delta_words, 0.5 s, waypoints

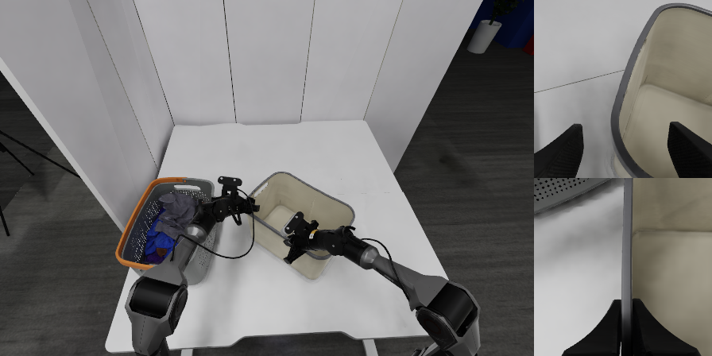R 73 772 436, -51 76 41, 60 -3 80, 6. L -79 730 571, 33 64 69, 94 -14 -33, 60. Camera 968, 0 73 68, 100 0 0

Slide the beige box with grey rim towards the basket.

R right 1 down 6 near 6 tipnear 2 close 6 L right 3 up 5 away 4 tipaway 1 tipright 1 close 2
